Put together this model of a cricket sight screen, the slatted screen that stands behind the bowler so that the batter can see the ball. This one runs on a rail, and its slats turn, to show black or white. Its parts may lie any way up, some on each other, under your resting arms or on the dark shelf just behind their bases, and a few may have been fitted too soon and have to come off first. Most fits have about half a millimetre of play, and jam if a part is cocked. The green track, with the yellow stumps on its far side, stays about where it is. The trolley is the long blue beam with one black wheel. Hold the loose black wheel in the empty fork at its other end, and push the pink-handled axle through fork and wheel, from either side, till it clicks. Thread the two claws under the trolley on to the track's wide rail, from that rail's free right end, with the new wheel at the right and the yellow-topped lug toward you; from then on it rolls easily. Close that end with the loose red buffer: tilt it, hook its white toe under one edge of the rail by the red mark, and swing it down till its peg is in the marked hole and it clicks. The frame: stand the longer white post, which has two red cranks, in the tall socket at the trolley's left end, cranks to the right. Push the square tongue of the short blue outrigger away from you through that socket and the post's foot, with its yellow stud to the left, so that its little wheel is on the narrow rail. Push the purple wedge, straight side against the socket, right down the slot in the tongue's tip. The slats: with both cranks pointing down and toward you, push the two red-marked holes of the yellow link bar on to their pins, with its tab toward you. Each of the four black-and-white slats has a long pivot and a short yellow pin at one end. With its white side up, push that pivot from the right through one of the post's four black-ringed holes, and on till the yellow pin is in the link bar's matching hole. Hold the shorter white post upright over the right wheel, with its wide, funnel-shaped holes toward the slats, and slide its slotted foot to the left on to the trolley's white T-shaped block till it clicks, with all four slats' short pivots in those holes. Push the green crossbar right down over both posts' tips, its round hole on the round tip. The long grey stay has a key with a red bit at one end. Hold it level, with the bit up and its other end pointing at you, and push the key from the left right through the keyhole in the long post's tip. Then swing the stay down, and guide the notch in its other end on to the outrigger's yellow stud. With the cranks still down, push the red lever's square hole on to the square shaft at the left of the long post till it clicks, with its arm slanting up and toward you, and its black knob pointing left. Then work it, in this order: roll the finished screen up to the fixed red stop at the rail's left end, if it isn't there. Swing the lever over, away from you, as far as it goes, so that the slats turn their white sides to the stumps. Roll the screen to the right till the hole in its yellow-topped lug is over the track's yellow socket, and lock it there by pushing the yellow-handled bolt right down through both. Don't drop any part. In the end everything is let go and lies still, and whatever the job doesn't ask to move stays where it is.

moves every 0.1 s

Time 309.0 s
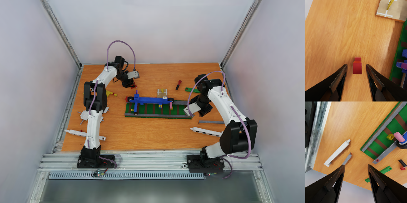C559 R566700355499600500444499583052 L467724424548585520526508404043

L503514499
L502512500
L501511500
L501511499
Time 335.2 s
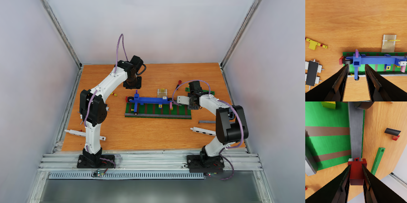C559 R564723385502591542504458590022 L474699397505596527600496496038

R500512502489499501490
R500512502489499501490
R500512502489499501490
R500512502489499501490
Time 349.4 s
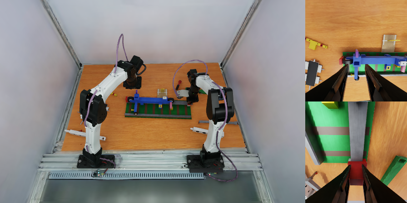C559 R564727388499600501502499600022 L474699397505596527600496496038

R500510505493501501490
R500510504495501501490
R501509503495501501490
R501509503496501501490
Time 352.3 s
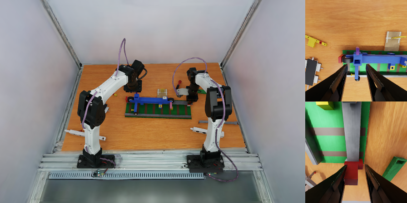C559 R564727390499600498503502600039 L475703391502596530600499496042

R501492490495500500500 L509484465519499498500
R502484487494500500500 L505486466520498497500
R502483487494500499500 L502490478516497497500
R501476489495501500500 L498498479514497498500
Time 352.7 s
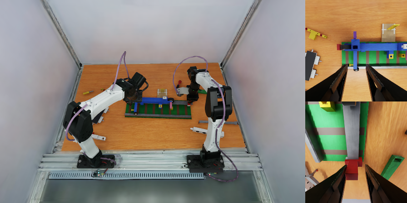C559 R564725390499600497503503600039 L476701378503591540600500494042

R500472490496501501500 L497502478513498498500
R500475490496501501500 L497503483510498498500
R492473500500502504500 L497500486508499498500
R484472509503504507500 L500495494508498497500
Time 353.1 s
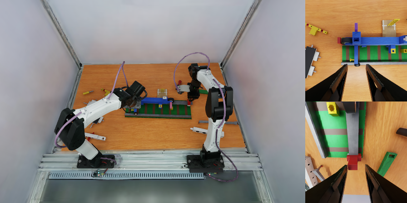C559 R564718391497600498504502600040 L474703371503588547600499494042

R481472514505504508500 L498500493506499499500
R473480516505505511500 L499500494504499500500
R466491513503506513500 L500497499504499499500
R461497514503506514500 L501496503504499499500
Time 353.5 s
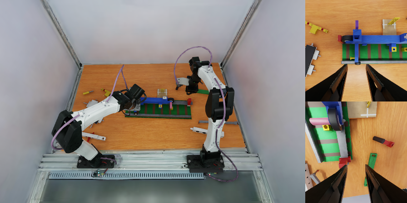C559 R560711398489599508509493599040 L474704368503587548600499494042

R455502516503505516500 L501497503504499499500
R452506519503505518500 L500497502503499499500
R455510517502504517500 L500497502503499500500
R453513517501504519500 L500497501
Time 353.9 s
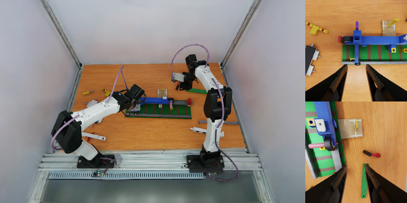C559 R547708406474594520516484597040 L474704369503586550600499495042

R450515517501503520500 L501497501
R453515514500503519500
R450517511499502520500
R448520509498501521500
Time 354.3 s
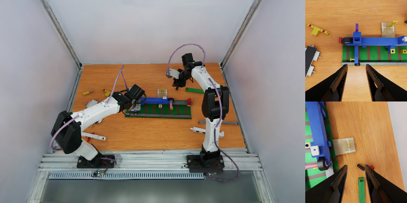C559 R536706413459586529521479595040 L474703369503586551600499495042

R453522505496500519500
R450523502495499520500
R448521501495498522500
R454520498495498519500
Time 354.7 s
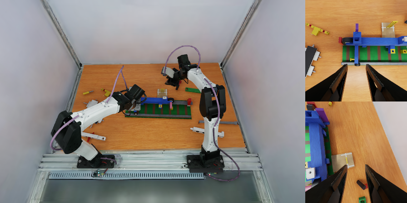C559 R524707417444576532525480595040 L474703369503586552600499495042

R450519495495496521500
R448518493495494522500
R456519492494495519500
R453519488493493520500
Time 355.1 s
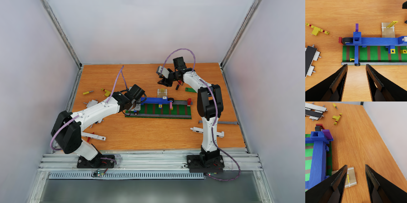C559 R512707418430564531526482595040 L474703369503586552600499495042

R451518484493491521500
R460517485493492517500
R458517480492490518500
R458516476492489519500
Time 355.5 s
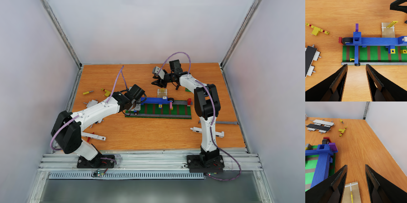C559 R501706417418551526522486596040 L474703369503586552600499495042

R458517471491487520500
R459519468491486518500
R466518471491488514500
R474518473492489511500
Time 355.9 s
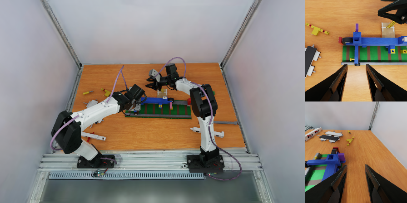C559 R491706411409537517515491599040 L474703369503586552600499495042

R480518474492490509500
R483521475492491507500
R484525476491492505500
R486526477491493503500
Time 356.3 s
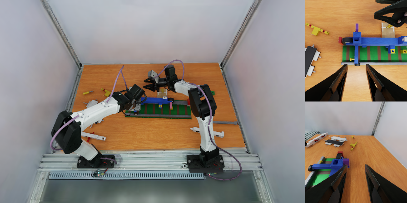C559 R488705408405530512510492599040 L474703369503586552600499495042

R488526478490493502500
R490527479490494501500
R490528479490494501500
R491530478490494500500
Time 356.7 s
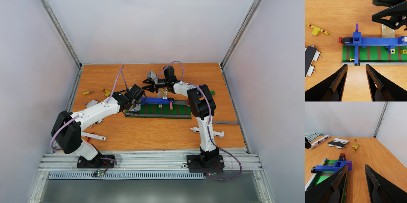C559 R486705406404527508507493600040 L474703369503586552600499495042

R492530480490495500500
R493529483491496499500
R495527485491496499500
R495527486491497498500
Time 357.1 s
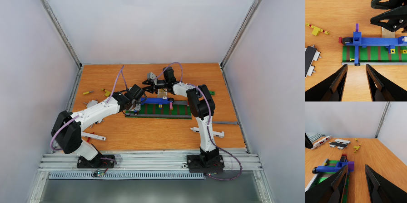C559 R485705404403525507505494600040 L474703369503586551600499495042

R495527486491497498500
R495527486491497498500
R496525487492497498500
R498517491494498498500
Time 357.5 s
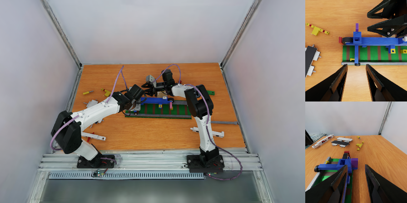C559 R484712401404527503503500600040 L474703369503586551600499495042

R500506496
hold
R501497500
R501497501
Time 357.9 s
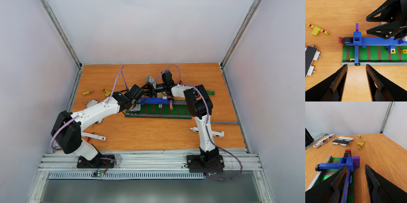C559 R484713401404528502502502600040 L474703369503586551600499495042

R501497501
R501496501
R500496502
R500495502
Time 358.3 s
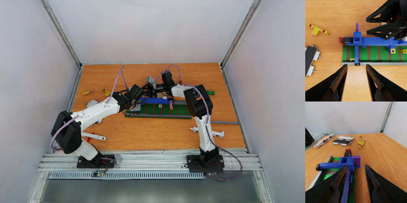C559 R484713400404528501502503600040 L474703369503586551600499495042

R500495502
R500495502
R500495502
R496495503503501502508
R492494504503501504508
R489496504503502504505
R486500502502502504500
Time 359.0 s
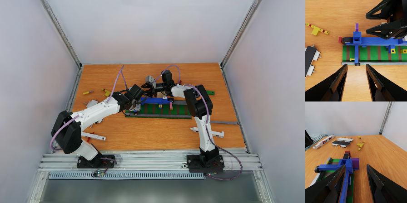C559 R483712401404526502503502600047 L474703369503586551600499495042

R484505500
R483510500
R485515502
R487517504
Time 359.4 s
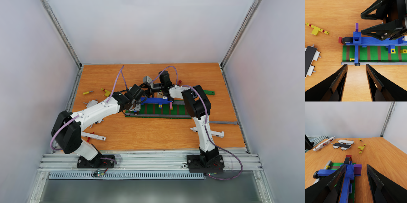C559 R479711400403523501502501600047 L474703369503586551600499495042

R489514506
R488510507
R487507507
R487508506502502500500
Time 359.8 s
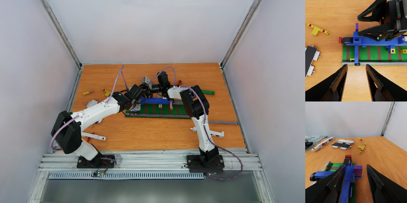C559 R476712400403524501502502600047 L474703369503586551600499495042

R490508505
R493509506
R495508506
R496507507
R496507506
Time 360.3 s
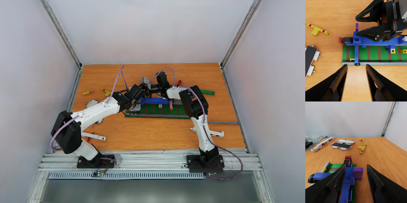C559 R475712400403523501501501600047 L474703369503586551600499495042

R496508506
R496507505
R497505503
R498501502
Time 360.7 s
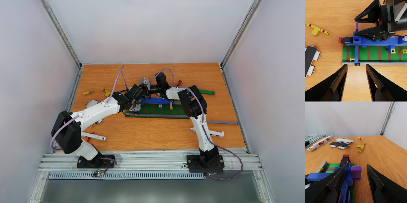C559 R474715401403524503503501600047 L474703369503586551600499495042

R500497501
R500498501
R501499500
hold
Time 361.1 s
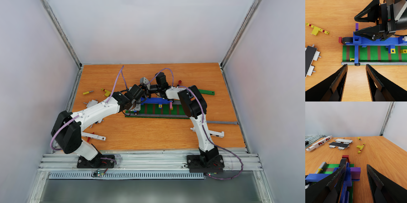C559 R474715401403524504504500600047 L474703369503586551600499495042

R501499499499499500464
R501499499499499500464
R501499499499500500476
R500499499499500500490
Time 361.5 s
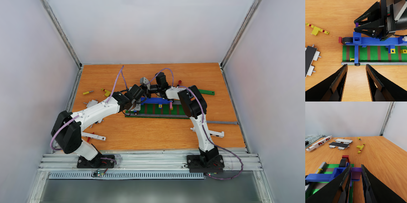C559 R474715401403524504504500600021 L474703369503586551600499495042

R501500499499499500490
R501500499499499500490
hold
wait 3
R501498499
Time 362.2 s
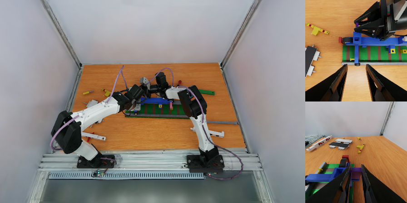C559 R474715401403524504504501600021 L474703369503586551600499495042

R501496499
R500495498
R500493498
R500491498
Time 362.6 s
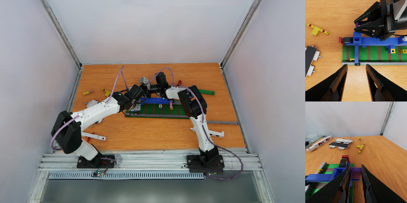C559 R474715401403525503504501600021 L474703369503586551600499495042

R501489499
R500487499
R500485499
R500485498
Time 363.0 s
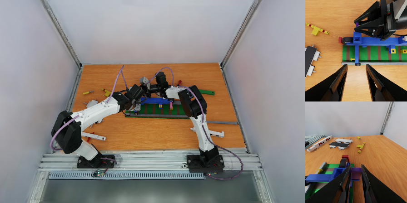C559 R474715402403525503504503600021 L474703369503586551600499495042

R500485498
R500485498
R500485498
R500485498
R500485498
R500485498
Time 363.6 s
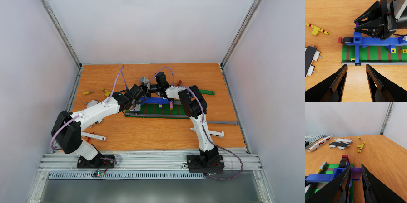C559 R474715401403526503504503600021 L474703369503586551600499495042

R500486498
R499487498
R499487499
R499488499502500502490
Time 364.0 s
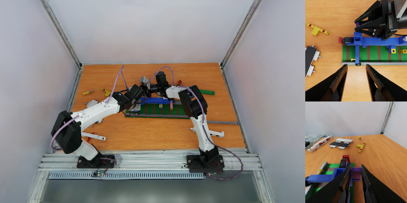C559 R474714401404526503504503600021 L474703369503586551600499495042

R499488499503500502490
R499489500503500502490
R499489500503499502490
R499498500
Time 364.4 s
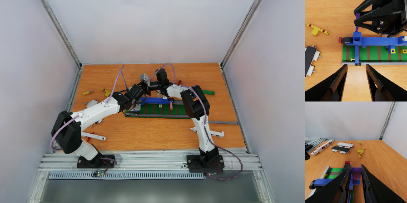C559 R474704400402521502502498600021 L474703369503586551600499495042

R500521502498501498490
R500536504495503495490
R500500500500500500490
R500500500
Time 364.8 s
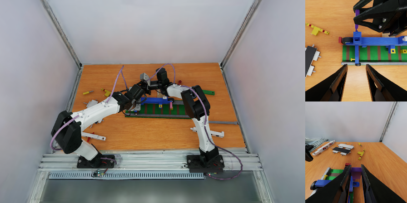C559 R474703400402520501501497600021 L474703369503586551600499495042

R500496500
R500496500
R511495498 L502507509502501500500
R522493496501499500490 L504513517503502500500
R535491493 L503527523502502502500
R541489491 L501535523501502504500
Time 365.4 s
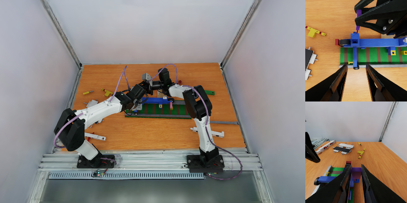C559 R479702400402520502501497600021 L476707372503585552600500494042

R535490490 L497532518500501504500
R529491490 L494527512500501504500
R525495491 L492520507500500503500
R523497491 L491517506
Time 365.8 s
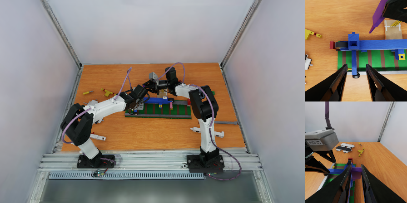C559 R487699399402519501501497600021 L477713376502586552600502493042

R521497492 L490518504499499503500
R519497495 L489517503499500503500
R516497495 L490514501499500503500
R514498495499500499490 L490511500
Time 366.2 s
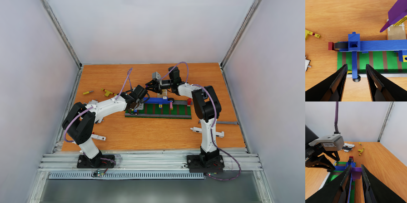C559 R491698398402519501500496600021 L476715377501586551600503493042

R513498494 L491510500
R514498495 L491510499
R515497496 L491510499
R513498496 L491509499
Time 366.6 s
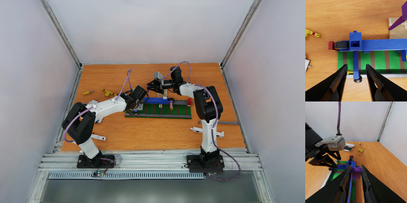C559 R494698398402519502501497600021 L475716377500586551600504493042

R510499496 L494505500
R507500495 L498501501
R505501495
R505501495
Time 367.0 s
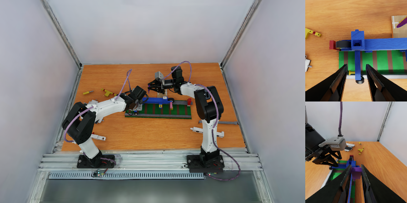C559 R495697398402519501501497600021 L474717377500586551600504493042

R505500495
R504500496
R503499498
hold
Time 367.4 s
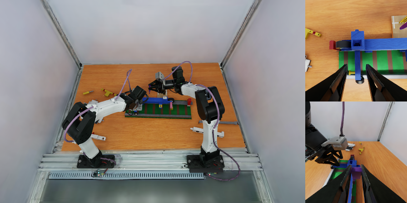C559 R496697397402520501501497600021 L474717377500586551600504493042

hold
hold
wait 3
L503502503502500498500
L506504506505500497500
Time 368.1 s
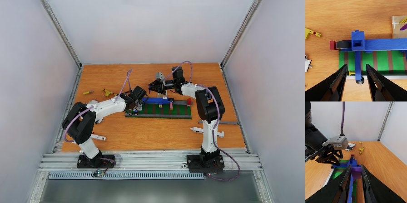C559 R496697397402520501500497600021 L474717377500586552600504493042

L506509506505500497500
L504513504505500497500
L502513506503499498500
L501511509503499498500
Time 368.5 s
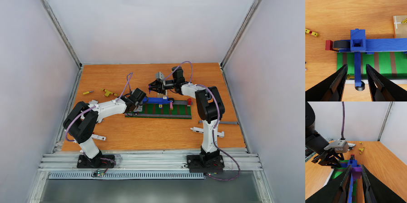C559 R496697397402520501500497600021 L474721378501584554600503493042

L502506509502499498500
L502506508
L500506507
L499506508
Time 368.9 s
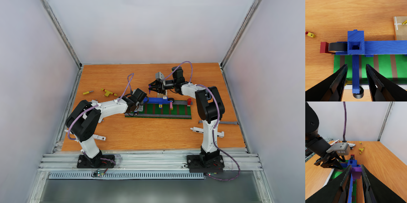C559 R496697397402520501500497600021 L475723380501584555600503494042

L498508507
L498508506
L499509505
L499507503
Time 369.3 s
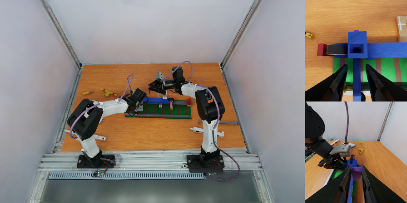C559 R496697397402520501500497600021 L475726381501584555600503494042

L500505502
L500502501
hold
hold
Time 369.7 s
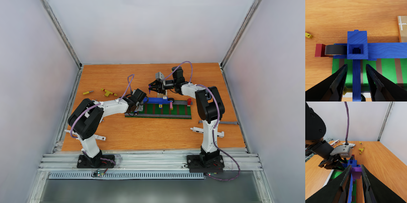C559 R496697397402520501500497600021 L475726382501583555600503494042

hold
hold
hold
hold
